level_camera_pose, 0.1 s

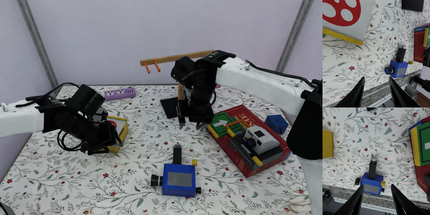R 85 490 474, -15 98 10, 99 14 8, 55. L -160 522 416, 43 87 24, 88 -46 9, 51. Camera 647, -1 65 76, 100 1 0
R521623368485598510599514508055 L460631354543587524588454509051

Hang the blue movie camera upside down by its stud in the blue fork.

R517630363494600503600506497056 L461629356550582528584447506052
